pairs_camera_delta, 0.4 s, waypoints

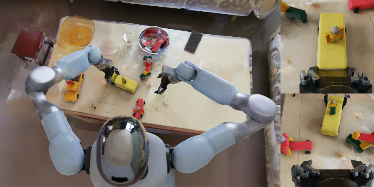R 94 -49 1243, -43 20 88, 21 -93 31, 96. L -154 -87 1375, 37 43 82, -40 87 -28, 71. Camera 1298, 0 -31 -95

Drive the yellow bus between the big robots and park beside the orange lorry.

R: position x=+0 y=+0 z=+0 rotation rx=+0.1 ry=-0.4 rz=-0.1 grip=+1 | L: position x=-58 y=-11 z=+5 rotation rx=+0.2 ry=-3.7 rz=-10.6 grip=-4
